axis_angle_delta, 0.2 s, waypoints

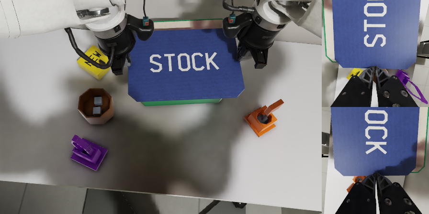R 485 -147 196, -2 13 -99, 99 14 0, 0. L 448 129 196, 2 -13 -99, -99 -16 0, 0. Camera 88 12 787, 39 4 -92, 9 -100 0

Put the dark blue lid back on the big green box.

right position: 4.0 0.6 -0.2; rotation: 0.92 0.18 0.34 0.8
left position: 4.2 -0.3 -0.3; rotation: -0.95 -0.26 -0.17 0.8
